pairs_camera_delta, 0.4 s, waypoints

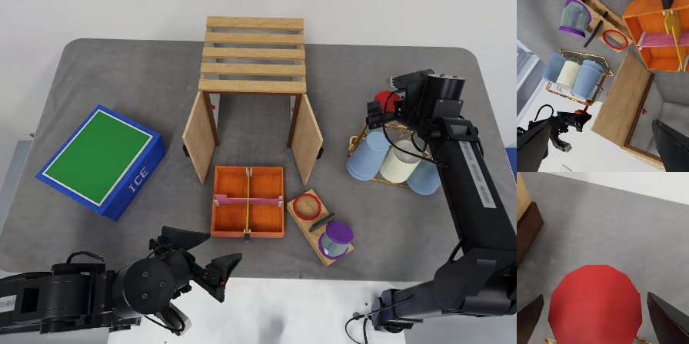R 308 -162 776, -13 -40 91, 97 -23 4, 81. L -66 129 558, 65 -17 74, -76 -29 59, 79. Camera 855, 1 -40 -92

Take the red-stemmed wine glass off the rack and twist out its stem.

R: grip=-41 | L: position x=-15 y=-12 z=-47 rotation rx=-5.9 ry=+15.4 rz=+1.5 grip=+5
